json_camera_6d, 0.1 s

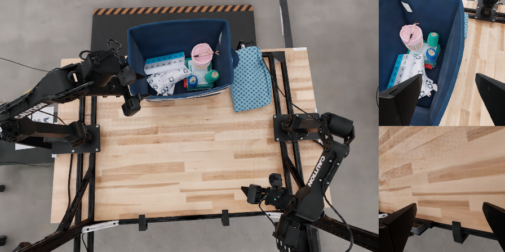R 234 239 851, -54 -5 84, 82 19 54, 79. L -146 -128 731, 68 -12 72, 32 93 -15, 59. Camera 1041, 0 -19 -98
{"right": {"position": [0.234, 0.239, 0.851], "rotation": [0.184, -0.981, 0.061, 0.822, 0.187, 0.538], "gripper": 0.079}, "left": {"position": [-0.146, -0.128, 0.731], "rotation": [0.656, -0.340, -0.674, 0.325, 0.933, -0.155], "gripper": 0.059}}

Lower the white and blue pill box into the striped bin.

{"done": true}
